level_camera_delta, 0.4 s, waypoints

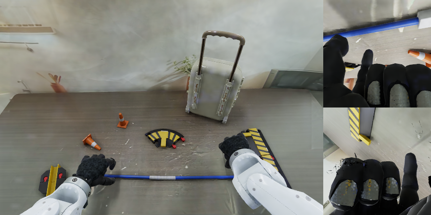R 236 642 323, -6 100 1, -14 0 -99, 34, tips 2 -140 200, 5 -177 193, 3 -134 103, 12 -132 88, 23 -131 82. L -194 652 272, 42 91 4, -24 7 97, 33, tips -37 141 188, -32 176 182, -32 128 99, -19 132 92, -5 139 85. Camera 700, -2 74 67, 100 2 0

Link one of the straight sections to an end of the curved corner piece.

R573491572499480447499t500500500i500500500 L500500500500500500499t500500500i500500500
